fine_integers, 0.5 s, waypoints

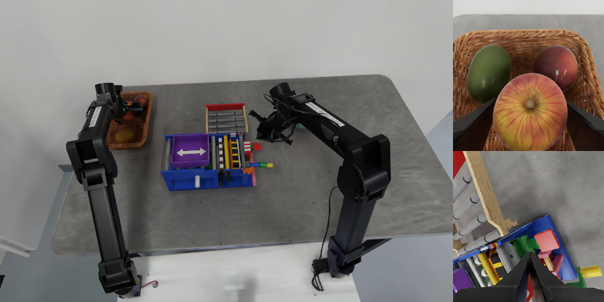R 412 -123 140, 27 41 -87, -45 -75 -49, 0. L 653 378 69, 68 -3 -73, -4 -100 0, 71. Camera -134 23 865, 57 -4 -82, -8 -100 -1
41178,-12291,14016,-25480,7187,-2066,0,65321,37814,6921,29089,-583,11392,7063

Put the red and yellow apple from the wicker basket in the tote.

41154,-12264,14021,-25476,7186,-2060,0,62328,36973,13184,29460,-532,9774,2922
